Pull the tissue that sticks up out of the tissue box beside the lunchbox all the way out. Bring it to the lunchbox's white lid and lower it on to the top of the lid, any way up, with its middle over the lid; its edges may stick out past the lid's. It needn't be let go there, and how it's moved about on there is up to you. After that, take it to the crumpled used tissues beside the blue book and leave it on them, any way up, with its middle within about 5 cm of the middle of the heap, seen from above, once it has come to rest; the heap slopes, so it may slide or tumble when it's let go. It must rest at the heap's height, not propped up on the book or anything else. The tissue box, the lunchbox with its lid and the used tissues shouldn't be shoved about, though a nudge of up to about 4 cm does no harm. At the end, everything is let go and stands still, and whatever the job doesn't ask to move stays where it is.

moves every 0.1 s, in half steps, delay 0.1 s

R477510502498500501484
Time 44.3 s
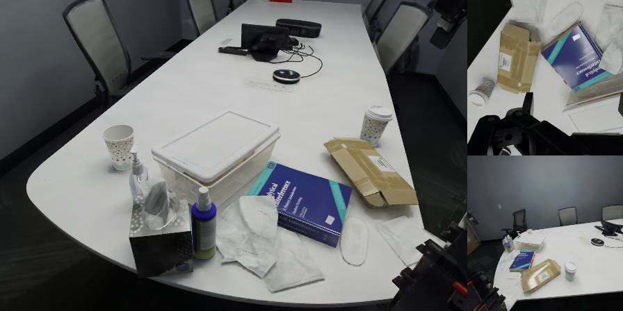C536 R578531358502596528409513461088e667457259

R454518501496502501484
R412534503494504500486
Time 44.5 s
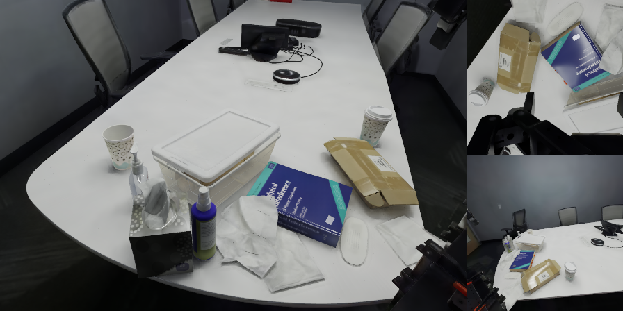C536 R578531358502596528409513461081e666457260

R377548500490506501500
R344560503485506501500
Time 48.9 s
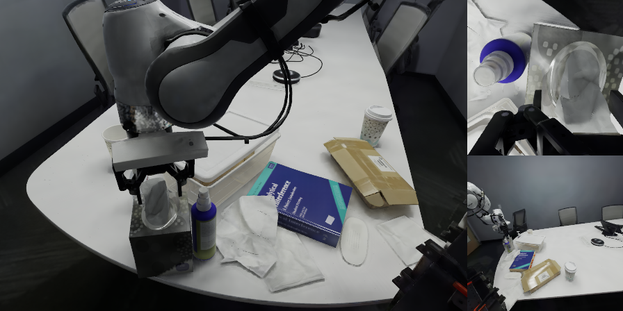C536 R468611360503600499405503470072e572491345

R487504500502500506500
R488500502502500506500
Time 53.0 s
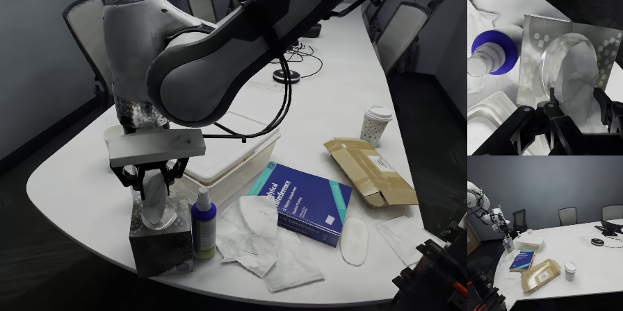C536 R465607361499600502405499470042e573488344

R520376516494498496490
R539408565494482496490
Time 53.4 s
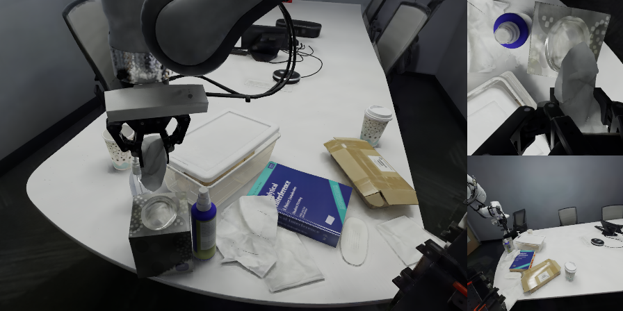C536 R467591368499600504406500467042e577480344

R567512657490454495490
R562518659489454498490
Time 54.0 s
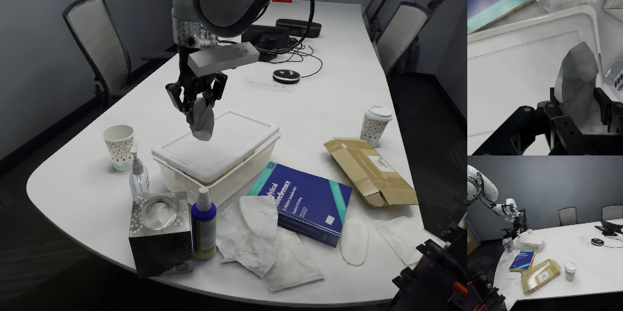C536 R485590407501600505421504438041e587483357

R516556624490468501490
R504580592490478501490
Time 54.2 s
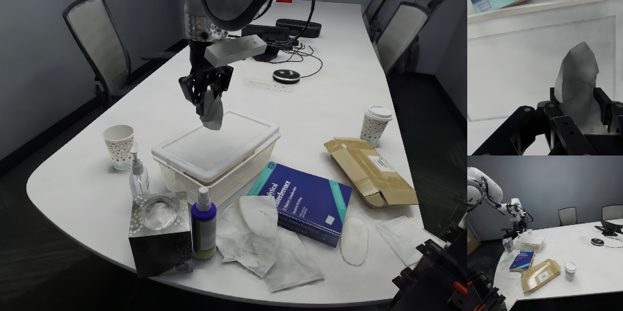C536 R489591418501600504427504431041e588487360

R498594568490486501490
R491588541492492501490
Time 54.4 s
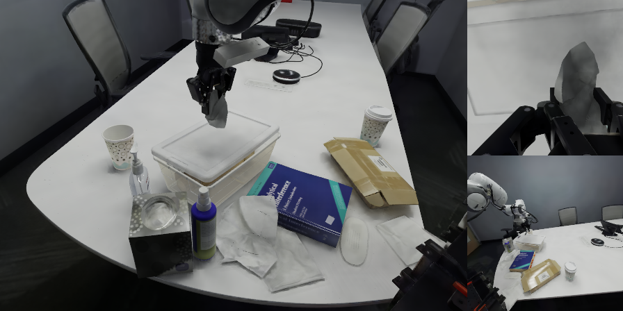C536 R491596426501600503431503428041e587493363

R488574525494494500490
R486560513496496499490
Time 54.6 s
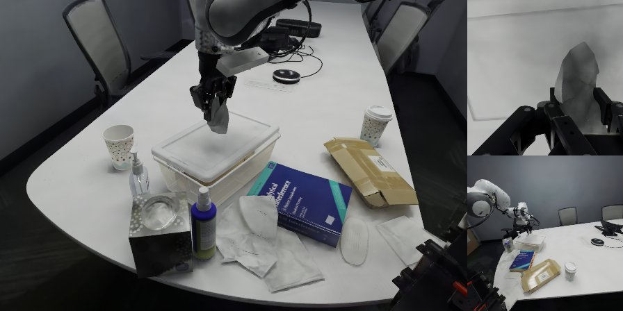C536 R491602429501600502431502427041e586499365

R484550510
R485536505
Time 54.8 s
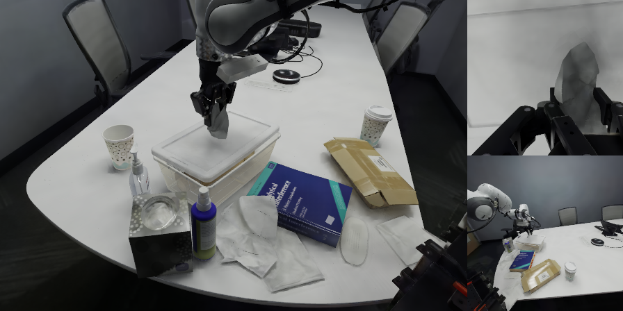C536 R491606429500600501431501427041e586502365

R489528504
R492528501496494499490
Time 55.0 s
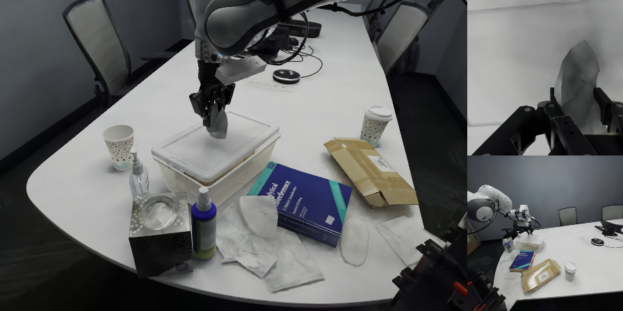C536 R491607430500600502431501427041e585503365

R494526500496494499490
R496526499496496499490
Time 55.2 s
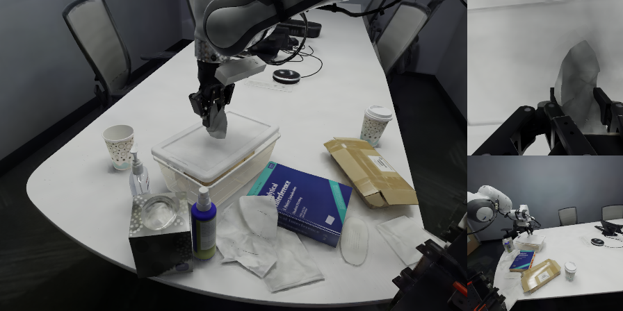C536 R490607430500600502432501427041e585504365

R495526498
R495524498
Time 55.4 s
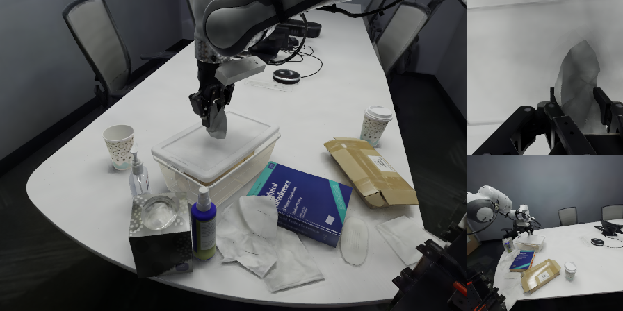C536 R490607430500600502432501426041e585504365

R496520499
R496510499
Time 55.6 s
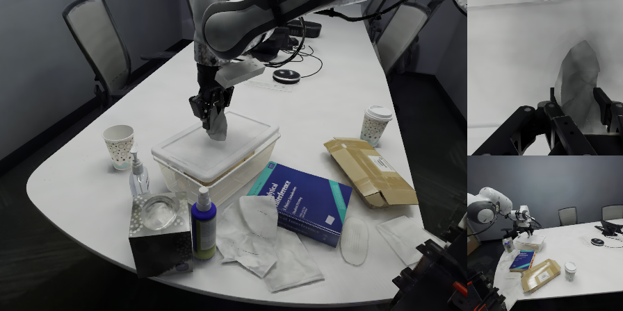C536 R490609430501600501433501426041e584506365

R496502499
R495502498
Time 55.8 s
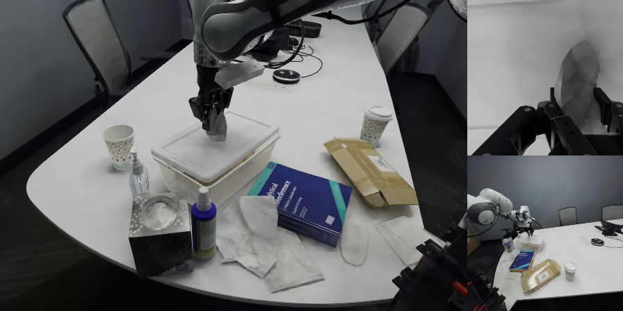C536 R490610430501600501433501426041e584507364

R495504498
R495504498
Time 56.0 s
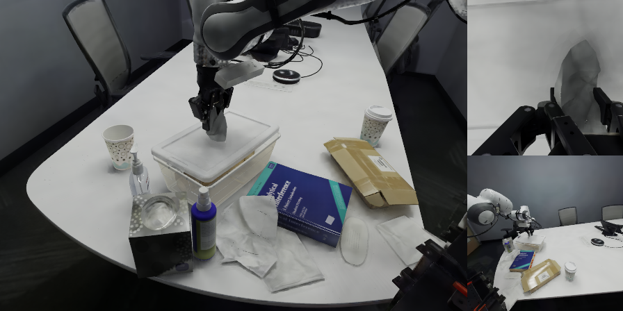C536 R490610430501600500433501426041e584507364

R497504497
R497504497
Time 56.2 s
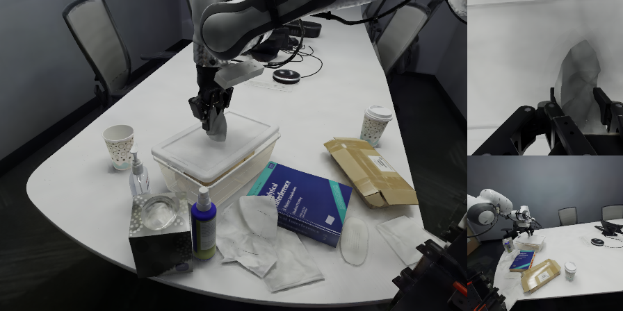C536 R490610430501600500433501426041e583508364

R497504497
R497504497
R497504497
R497504497
R497480492
R500456487
R509430459499496503490
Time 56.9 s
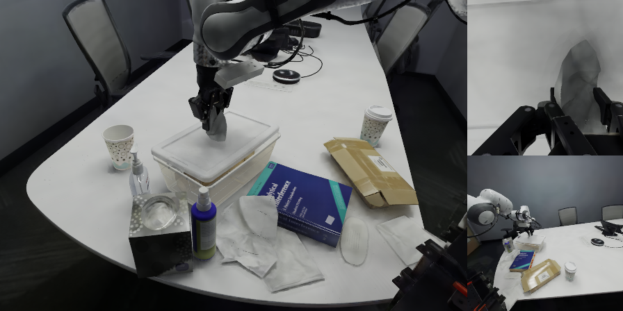C536 R490610430501600500433501426041e583507364

R521404431501490502490
R540408389501476502490
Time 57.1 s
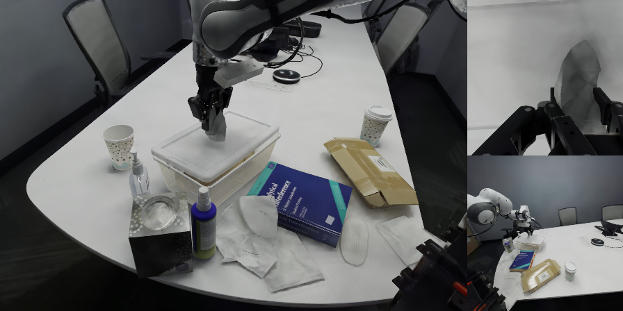C536 R489608428501600500434500425041e584505364

R561418354501464502490
R584438329503458501490
